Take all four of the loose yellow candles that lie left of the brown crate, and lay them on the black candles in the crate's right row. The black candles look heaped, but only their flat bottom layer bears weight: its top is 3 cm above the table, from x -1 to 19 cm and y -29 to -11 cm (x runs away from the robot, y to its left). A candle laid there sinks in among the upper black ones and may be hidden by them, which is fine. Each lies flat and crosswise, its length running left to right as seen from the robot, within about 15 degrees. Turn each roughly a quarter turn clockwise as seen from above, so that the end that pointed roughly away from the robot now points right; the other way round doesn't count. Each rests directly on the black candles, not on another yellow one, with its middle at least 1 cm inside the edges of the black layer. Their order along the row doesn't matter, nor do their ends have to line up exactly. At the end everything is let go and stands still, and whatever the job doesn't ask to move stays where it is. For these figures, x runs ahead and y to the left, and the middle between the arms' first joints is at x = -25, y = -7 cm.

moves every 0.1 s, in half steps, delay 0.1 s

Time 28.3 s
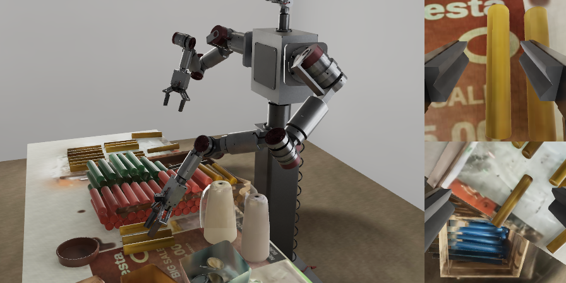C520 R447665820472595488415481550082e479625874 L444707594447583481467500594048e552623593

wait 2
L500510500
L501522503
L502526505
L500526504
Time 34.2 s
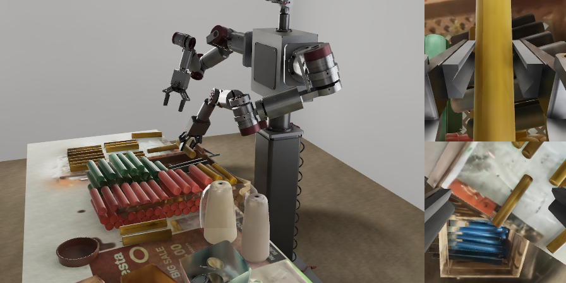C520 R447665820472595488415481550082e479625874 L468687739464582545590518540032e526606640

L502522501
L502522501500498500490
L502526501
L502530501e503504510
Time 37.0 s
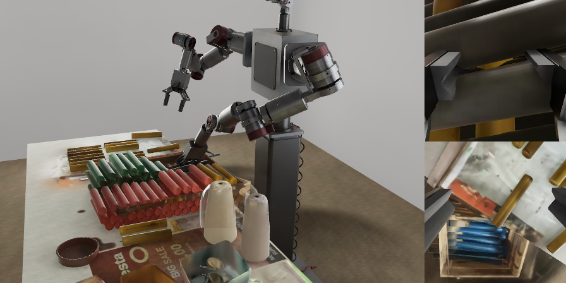C520 R447665820472595488415481550082e479625874 L466713739464582545590517541042e531614650

L493424491
L488410482499496502500
L483414461500488500500
L477424439500482500500
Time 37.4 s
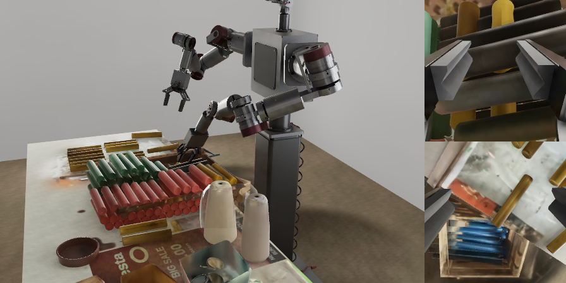C520 R447665820472595488415481550082e479625874 L466698736464582544589516543042e526607641

L475434428500478500507
L474440420500476500507
L476442419501478498508
L476442419501478498505
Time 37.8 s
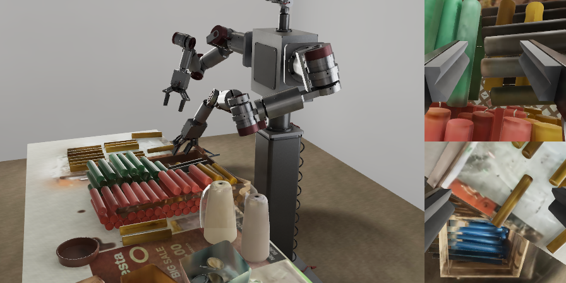C520 R447665820472595488415481550082e479625874 L462684722458582538580515557048e524602629

L475440419503476499507
L475442419503476499505
L485466453500486500500
L494490487
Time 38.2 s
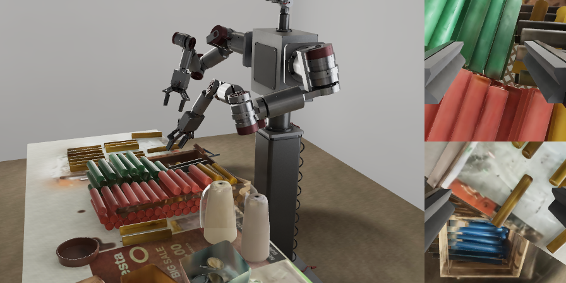C520 R447665820472595488415481550082e479625874 L457672706453583532570513570054e523597619

hold
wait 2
L490500483503492499500e503506493
L462502433508470497500e515524474
L438506361512444496500e532544448
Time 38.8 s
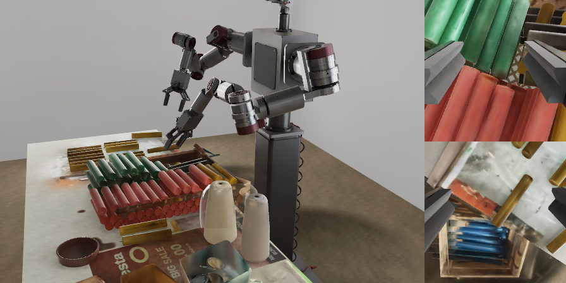C520 R447665820472595488415481550082e479625874 L453671700450582529563510577054e526600614

L431522287513422494500e549560427
L443536229513410494500e564564420
L474546196509406493500e576560419
L511548200505412493500e576550429
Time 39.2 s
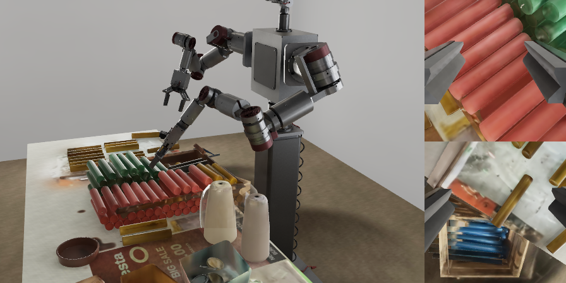C520 R447665820472595488415481550082e479625874 L441674656443582507512501599054e534609602

L535540249500428496500e566536443
L534528341497456497500e542520465
L518512438498484499500e519508486
L505504487
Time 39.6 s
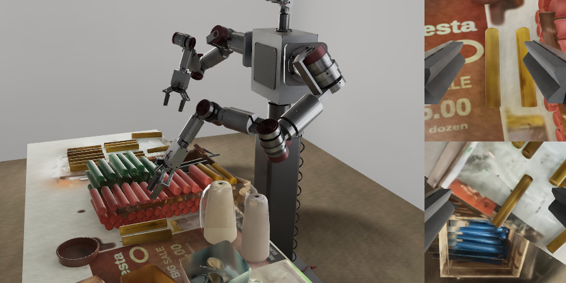C520 R447665820472595488415481550082e479625874 L445681612447583482469500595054e545615592

hold
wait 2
L496512500e499504504
L487542499502498501500e498512514
L479578498e498522525
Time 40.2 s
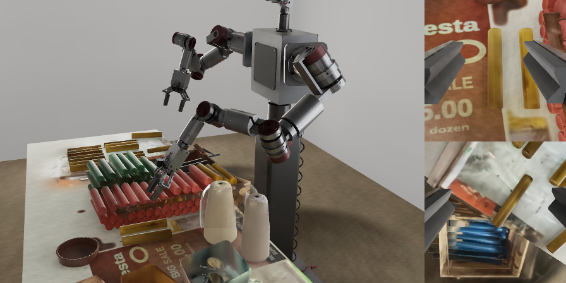C520 R447665820472595488415481550082e479625874 L445683611447583482467500595054e546617593

L478602495e497528533
L483604493e498528538
L493588495e499524534
L498558495e499516523
